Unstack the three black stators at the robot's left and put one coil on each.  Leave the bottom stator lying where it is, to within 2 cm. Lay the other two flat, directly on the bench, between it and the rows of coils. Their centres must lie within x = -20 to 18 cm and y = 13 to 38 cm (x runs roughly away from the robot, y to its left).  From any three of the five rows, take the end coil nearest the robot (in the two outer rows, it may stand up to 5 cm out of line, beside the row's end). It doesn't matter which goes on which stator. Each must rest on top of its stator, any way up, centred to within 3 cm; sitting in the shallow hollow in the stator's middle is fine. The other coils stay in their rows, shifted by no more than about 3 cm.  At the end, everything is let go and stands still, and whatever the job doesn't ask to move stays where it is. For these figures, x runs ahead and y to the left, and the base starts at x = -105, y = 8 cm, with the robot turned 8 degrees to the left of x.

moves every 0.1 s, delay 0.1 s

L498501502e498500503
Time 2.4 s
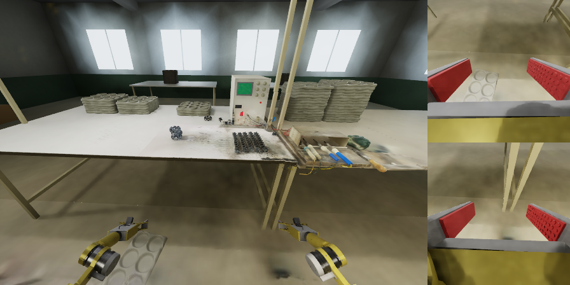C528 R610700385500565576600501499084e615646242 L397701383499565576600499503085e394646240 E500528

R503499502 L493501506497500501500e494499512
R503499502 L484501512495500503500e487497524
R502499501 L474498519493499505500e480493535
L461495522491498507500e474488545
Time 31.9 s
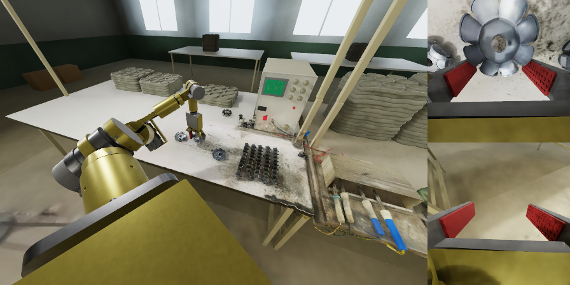C540 R680736247559565548563500422084e570646166 L474655430500600501580501440074e418594389 E550540

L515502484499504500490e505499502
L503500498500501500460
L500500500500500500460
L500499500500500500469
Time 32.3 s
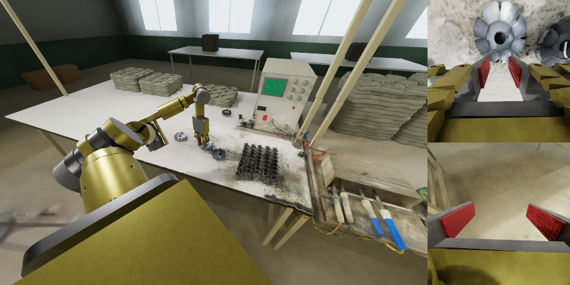C540 R680736247559565548563500422084e570646166 L481655424500600500577500436024e420595389 E550540

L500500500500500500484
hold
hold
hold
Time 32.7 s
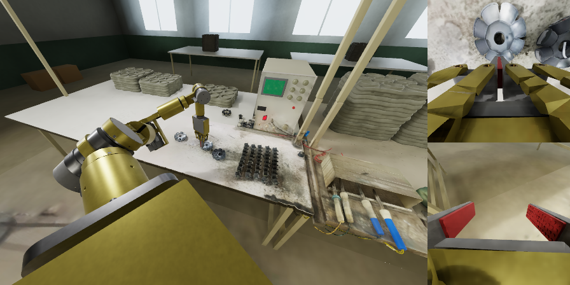C540 R680736247559565548563500422084e570646166 L481655424500600500577500436000e420594390 E550540

L501497500500500500540
L502495499500500500540
L501497499500500500540
L500499500500500500540
L500499500500500500540
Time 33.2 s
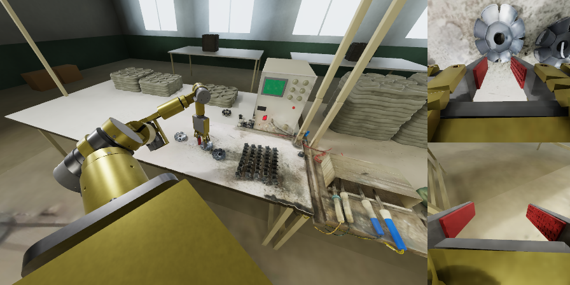C540 R680736247559565548563500422084e570646166 L482655424500600500577500436044e421594390 E550540

L500499500500500500534
L500500500500500500519
L500500500500500500506
hold
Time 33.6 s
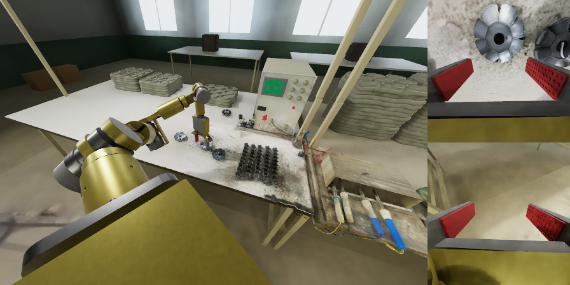C540 R680736247559565548563500422084e570646166 L482654424500600500577500436082e421594390 E550540

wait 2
L500506500
L500511500
L499512499
L499511499
